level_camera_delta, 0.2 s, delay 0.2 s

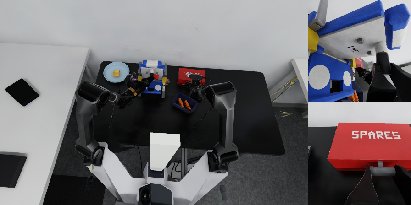R 262 923 624, 11 62 78, 99 0 -14, 40. L -7 774 552, 69 12 72, 39 -89 -22, 23. Camera 988, 2 89 46, 100 -2 0

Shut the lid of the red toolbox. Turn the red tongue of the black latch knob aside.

R501504495499500499497 L500500500500500500490
